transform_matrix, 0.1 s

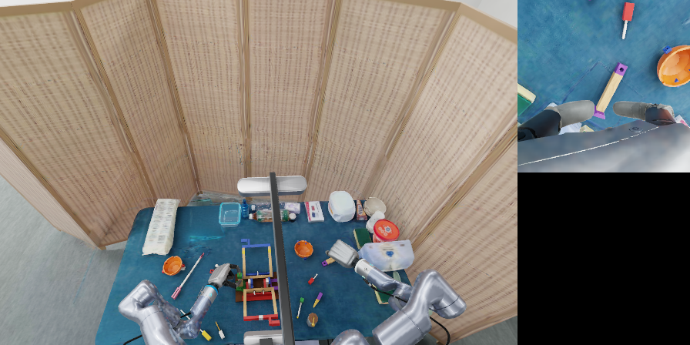R 398 -332 186, 13 -5 -99, 67 74 5, 19, tips -10 101 115, -23 125 133, -28 81 85, -45 83 78, -63 85 73. L 365 86 110, 0 -87 -50, 100 1 -1, 15, tips -6 94 115, 14 114 144, 16 84 79, 34 90 74, 51 88 66. Camera -97 30 1247, 69 -3 -72, -4 -100 0
right matrix: -0.732 0.668 0.131 0.398 0.669 0.742 -0.047 -0.332 -0.128 0.053 -0.990 0.186; gripper: 0.019; thumb: -0.010 0.101 0.115; index: -0.023 0.125 0.133; middle: -0.028 0.081 0.085; ring: -0.045 0.083 0.078; little: -0.063 0.085 0.073
left matrix: -0.016 1.000 0.001 0.365 0.495 0.009 -0.869 0.086 -0.869 -0.013 -0.495 0.110; gripper: 0.015; thumb: -0.006 0.094 0.115; index: 0.014 0.114 0.144; middle: 0.016 0.084 0.079; ring: 0.034 0.090 0.074; little: 0.051 0.088 0.066

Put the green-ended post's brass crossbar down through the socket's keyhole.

right matrix: -0.733 0.668 0.130 0.398 0.668 0.743 -0.047 -0.332 -0.128 0.053 -0.990 0.186; gripper: 0.024; thumb: -0.010 0.101 0.114
left matrix: -0.012 1.000 -0.007 0.364 0.500 0.000 -0.866 0.087 -0.866 -0.014 -0.500 0.108; gripper: 0.000; thumb: -0.006 0.094 0.116
